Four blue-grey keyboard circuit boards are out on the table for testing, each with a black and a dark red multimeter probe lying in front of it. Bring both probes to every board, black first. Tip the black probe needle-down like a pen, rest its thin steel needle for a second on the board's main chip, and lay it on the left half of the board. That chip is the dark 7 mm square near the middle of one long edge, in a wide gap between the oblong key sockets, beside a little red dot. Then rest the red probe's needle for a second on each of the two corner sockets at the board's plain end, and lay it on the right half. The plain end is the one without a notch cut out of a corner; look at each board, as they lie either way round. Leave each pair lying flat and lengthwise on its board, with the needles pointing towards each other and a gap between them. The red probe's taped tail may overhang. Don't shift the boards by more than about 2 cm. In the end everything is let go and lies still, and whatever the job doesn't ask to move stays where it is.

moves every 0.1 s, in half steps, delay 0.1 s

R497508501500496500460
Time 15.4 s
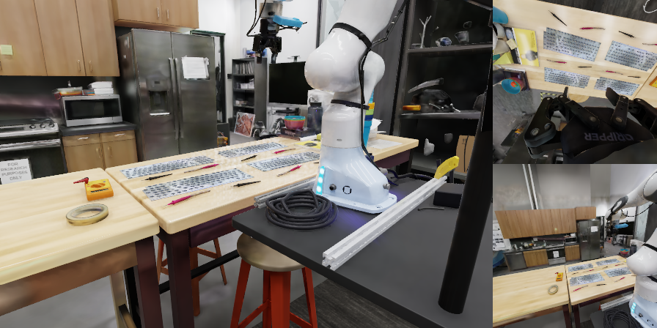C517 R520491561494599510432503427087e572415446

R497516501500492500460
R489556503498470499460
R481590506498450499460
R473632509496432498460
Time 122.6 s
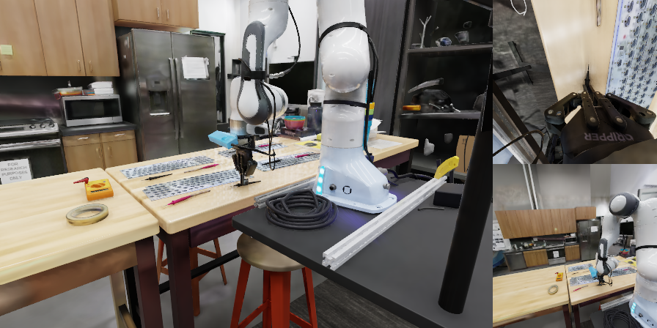C517 R498588481500600500449500586010e534422460

R499446493500486500490
R497444485498474499490
R493456478497446501490
R489470477497420501490
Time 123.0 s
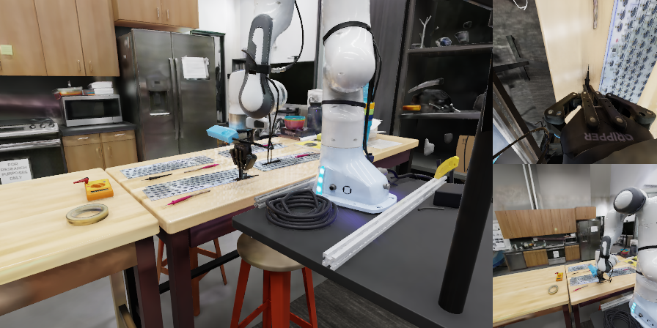C517 R497583483500600501441499581010e540420458

R487482478498394499490
R486490479497380496490
R482494482497374496490
R476494485497370496490
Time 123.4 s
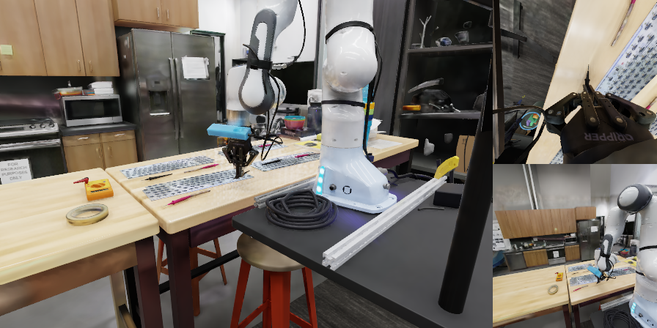C517 R494580481499600501409499542010e543418457

R472494485499368497490
R471498487499366497490
R471500490500368496490
R474502493500368496490
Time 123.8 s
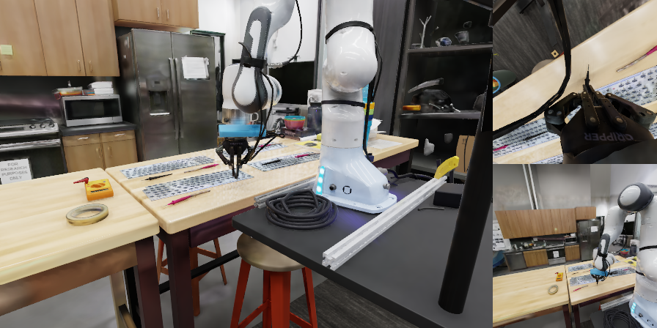C517 R490579479498600501403498476010e542419456

R473504495500368496490
R475504496500368496490
R473506495500368496490
R473506495500370496490
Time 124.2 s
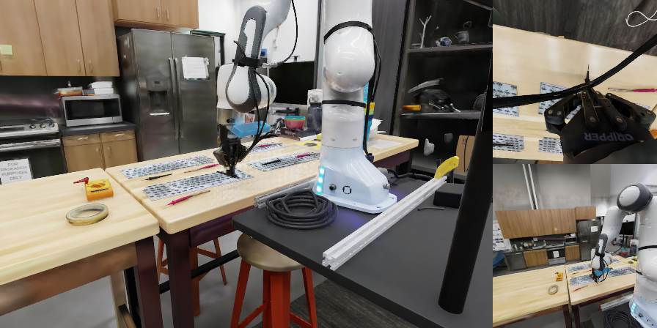C517 R486579478498600501440499420010e540419456

R475504496500378496490
R475504496500386496490
R479502498499402497490
R481502497498416499490
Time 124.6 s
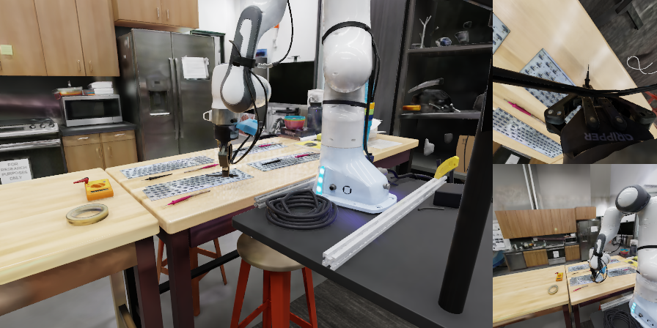C517 R483579477498600501497501400010e539420456

R483500498498428504490
R486498497496438507490
R486494497495444511490
R485492499493448514490
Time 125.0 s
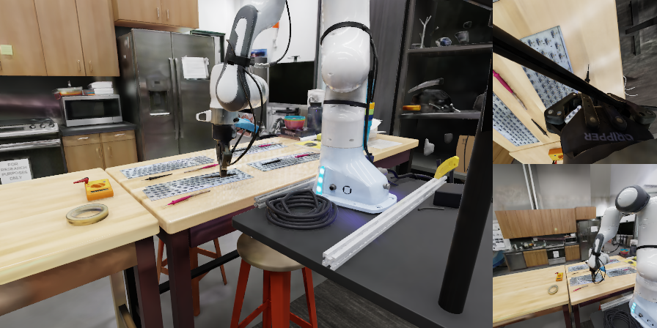C517 R481579477496600498534500406010e538420456

R484490501491452518490
R482486500490452520490
R482484500487452520490
R481482497485452521490
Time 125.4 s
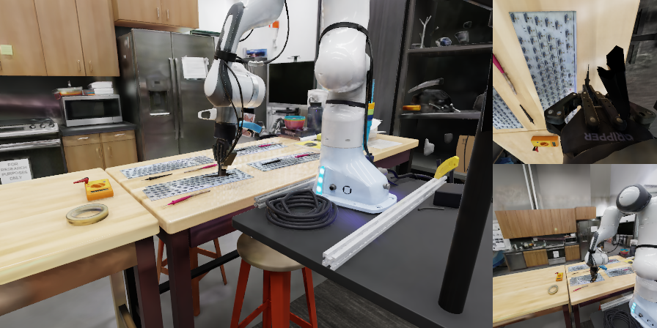C517 R479578476489599492556500417010e539420457

R479480496480448521490
R478476495477446522490
R474472493472438524490
R474468493468432524490
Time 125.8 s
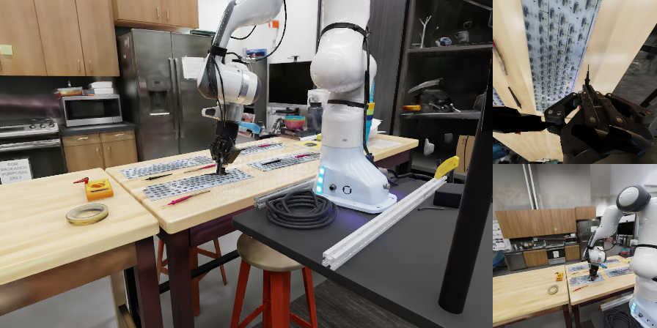C517 R478577476483596479576499435010e540420459

R472464493458426526490
R472462497450422524490
R473464500442436522490e479534597
R472472502436454519490e468548619
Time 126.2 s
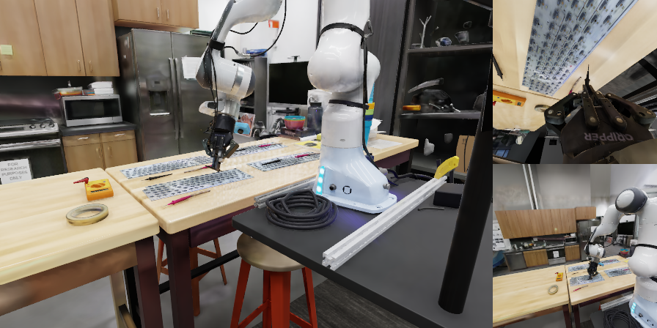C517 R474571473483587453594500466010e541420464

R474486502435474516490
R473498500437484513490
R479520496453490508490
R485534494467492503490
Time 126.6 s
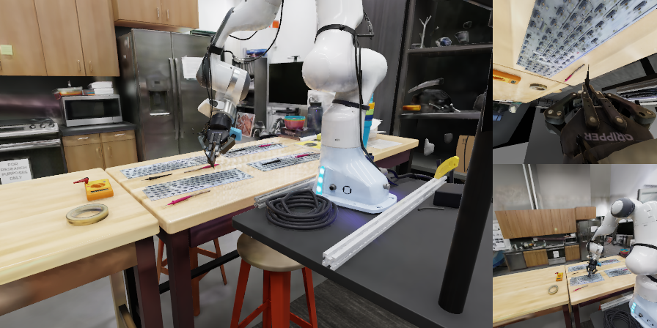C517 R471567474483568428598502478010e538426477

R492544494480492499490
R496542494487492498490
R502532496493494496490e494534546
R504522500497494496490e501524537
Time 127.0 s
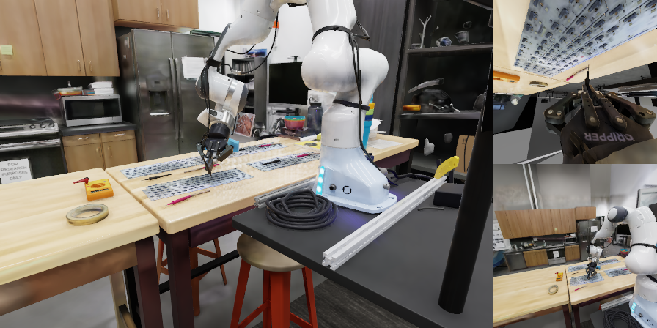C517 R469572473482559422598502479010e534433487

R505514503499494497490
R507508504500496496490
R507508504501496494490
R506508501501496494490
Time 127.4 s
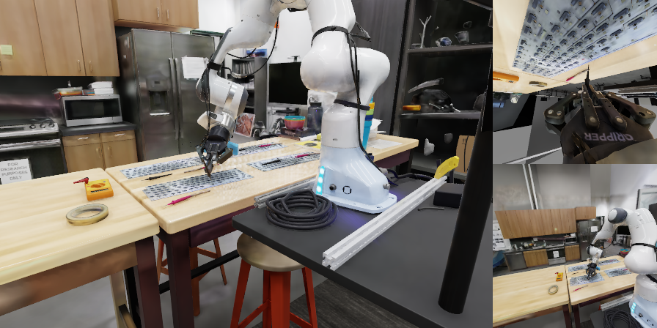C517 R468573473482558421598502480010e534435490

R506508501501496494490
R506506501501498494490
R504504502
hold
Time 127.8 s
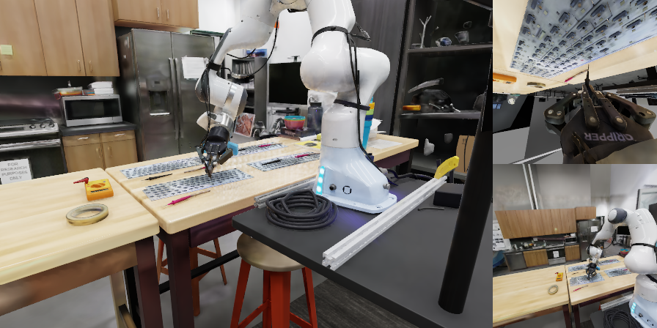C517 R469574473484559421598501482010e534435491

hold
hold
hold
hold
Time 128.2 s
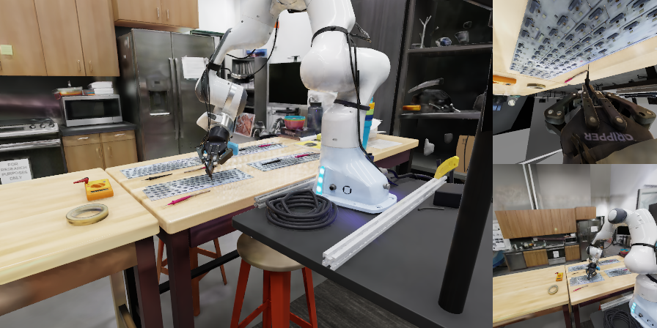C517 R469574473485559421598500481010e534435491

R500502500
R500506500
R502508501
R502510501
R501512503e508512520
R501512503e511512523
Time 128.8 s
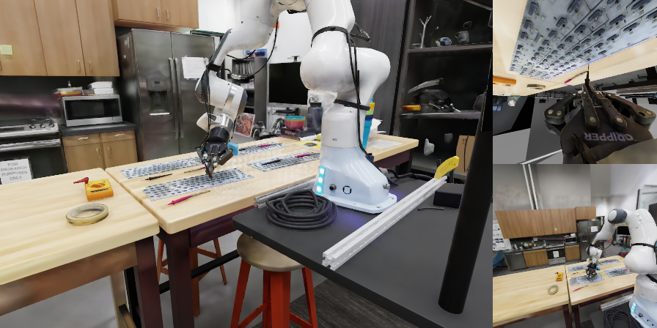C517 R469575473485559421598500481010e534436492

R499510502
R499508502
R500506500
R498506499
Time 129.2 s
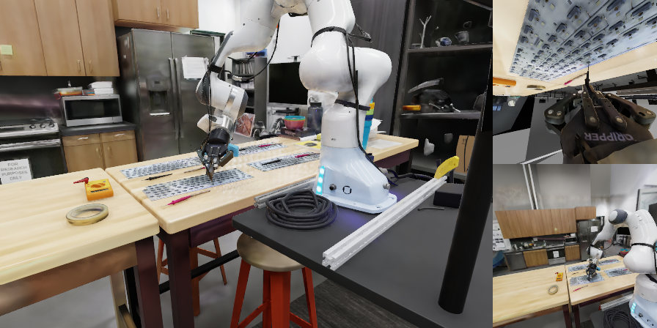C517 R470576474485559421598500481010e535437494

Re509508513
Re509506513
hold
hold
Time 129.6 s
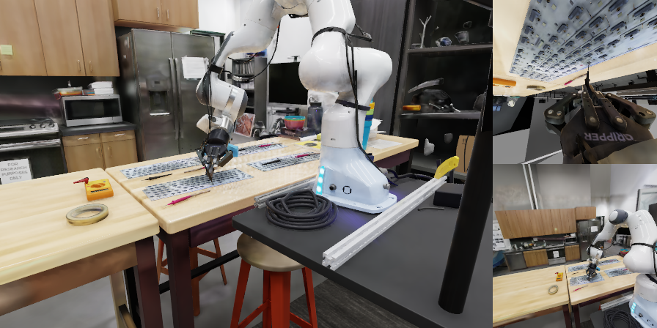C517 R469577474485559421598500481010e536438495

hold
hold
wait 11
Re510506512
Re510506512
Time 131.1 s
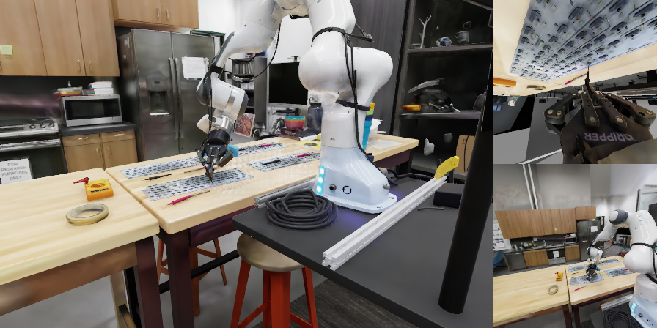C517 R469577474485559421598500481010e537438496

hold
hold
hold
R503504499
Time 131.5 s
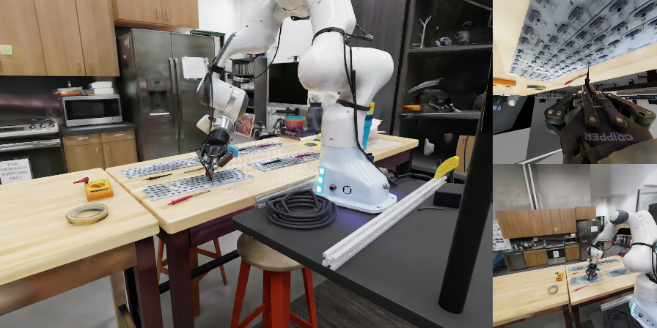C517 R469577474485559420598500481010e538439497

R503504499
R502504501
R502502501
R504502502
R504496502e514500507
R504490502e517498506
R504468502
R502448501
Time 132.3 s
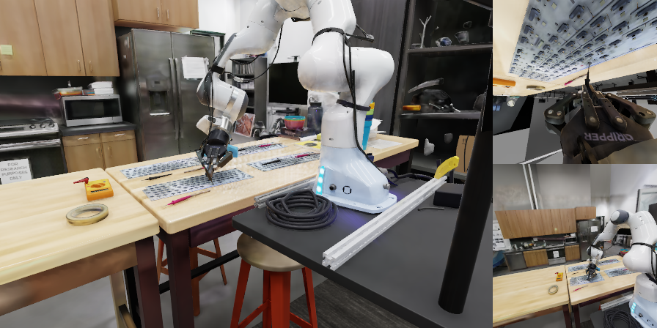C517 R469577473485559420598500481010e539439498

R492440503510508498490
R486436502519516494490
R470454501538530488490
R458470499552544482490
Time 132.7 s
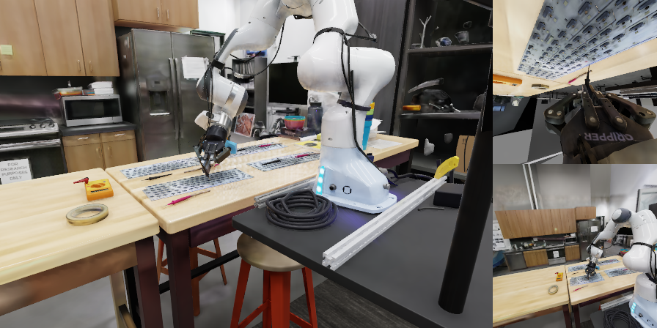C517 R465574475481562424597501476010e541436496

R455488495560550475490
R454496492563554469490
R459498492558552467490
R462498496552550468490
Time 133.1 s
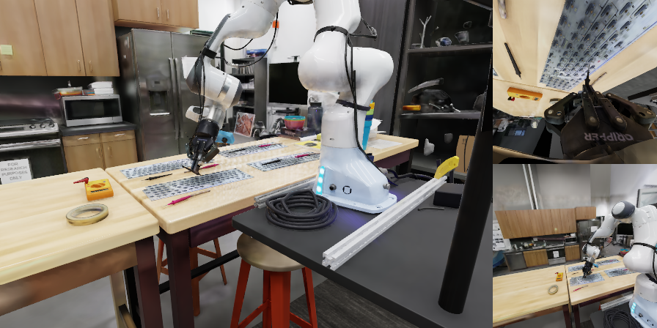C517 R456575475474582450589500454010e537430484

R467498503545546469490
R471502512541542469490
R472502515536540469490
R468500515532540472490
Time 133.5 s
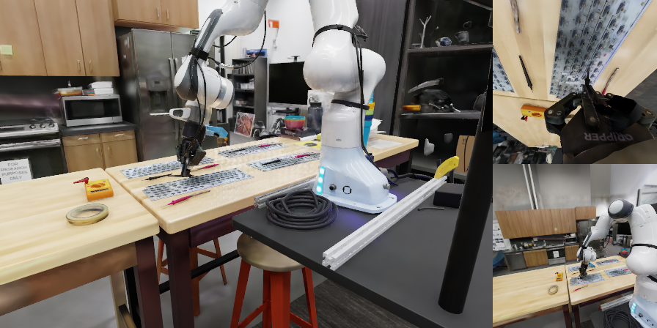C517 R449579474480595476576499435010e529428473

R461496514530538473490
R460494513527536473490
R465494511519530476490
R471494512513526480490
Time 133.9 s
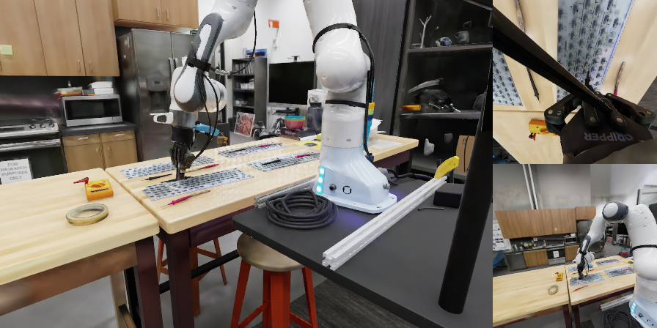C517 R445581475491599493564501423010e522430464

R481494515507518486490
R489494517505512489490
R495500513504508493490
R499506511503506495490
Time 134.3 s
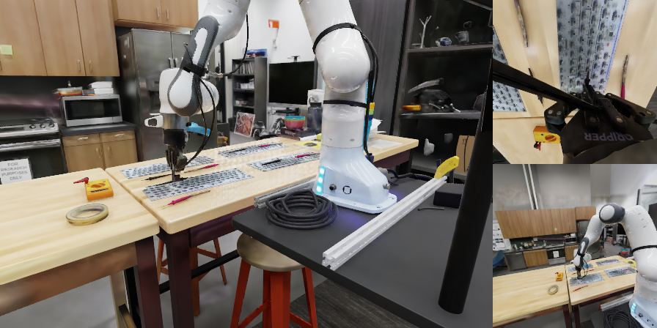C517 R442583475496600498558501419010e517432461

R499512506500504496490
R497516505
R493510505
R492502507
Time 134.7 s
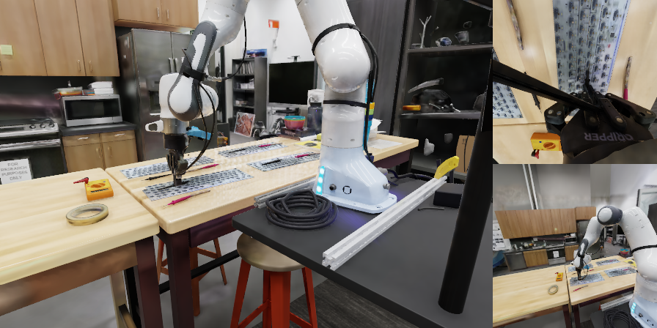C517 R443586475498600498558499418010e515434462

R491494509
R491494509
R491494509
R489494508
R491494509
R492494507
R490494506
R490494506
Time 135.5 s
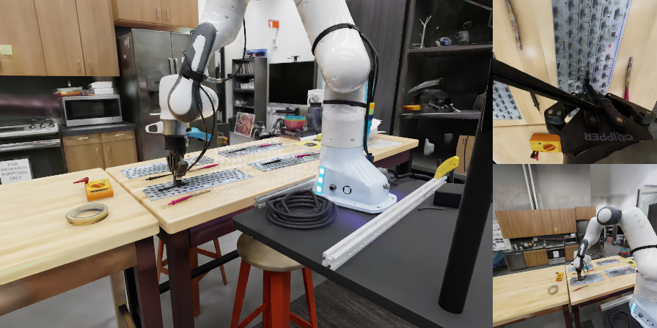C517 R443587475498600498557499418010e515434462

R490494506
R490494506
R492494507
R490494506
R492494507
R493496505503502499516
R496496503503502499516
R496496503503502499515
R497494501500502500508
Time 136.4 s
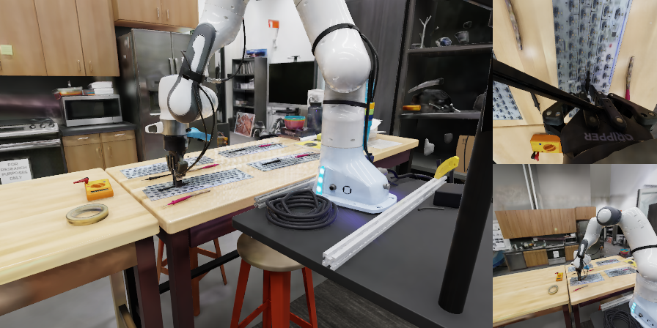C517 R442587476498600498557500418022e514434461

R497490501
R499490502
R499490502
R499490502
R499490502
R499490502
R500490500
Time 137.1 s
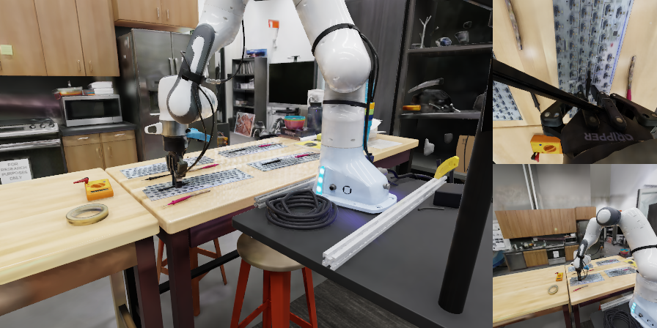C517 R442588476498600498557500418026e514435461

R504492497
R506492496
R506494496
R506494496
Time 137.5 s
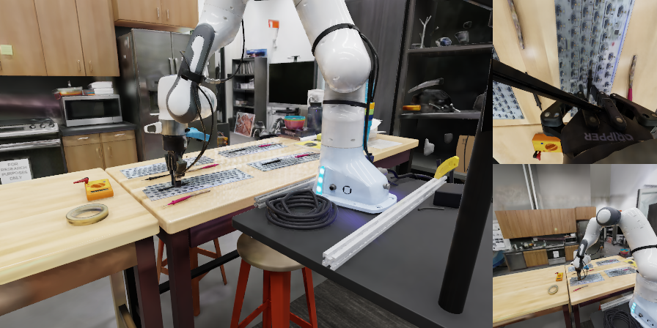C517 R441587476497600499557500418026e514435461

R508496497
R509496496
R509498496
R506498496
